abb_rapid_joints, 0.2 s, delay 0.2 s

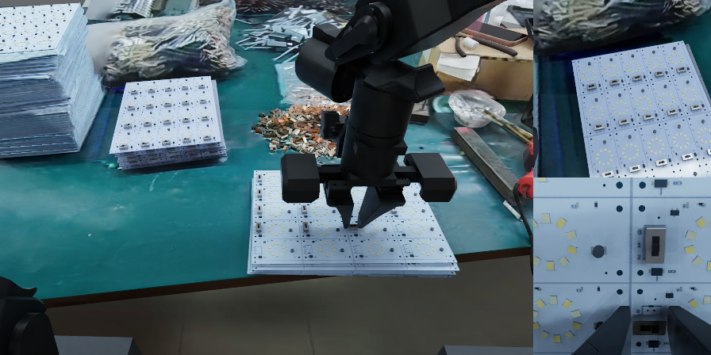R joints 35 91 54 -53 0 32, 210 -84 31, 0 0 -100, 4 -100 0, 14. L joints 1 71 74 -43 1 1, 357 234 270, 76 0 -65, 0 -100 0, 86. Camera -92 18 364, 75 2 -66, 3 -100 0
T_ROB_R: MoveAbsJ [34.7,91.0,54.4,-53.5,-0.1,32.4], vmax, fine, tool0;
T_ROB_R: g_MoveTo 14.4;
T_ROB_L: MoveAbsJ [1.2,71.1,73.8,-43.4,0.8,0.6], vmax, fine, tool0;
T_ROB_L: g_MoveTo 86.0;

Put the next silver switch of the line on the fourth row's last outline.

T_ROB_R: MoveAbsJ [34.3,90.4,58.4,-58.4,-0.1,35.4], vmax, fine, tool0;
T_ROB_R: g_MoveTo 21.6;
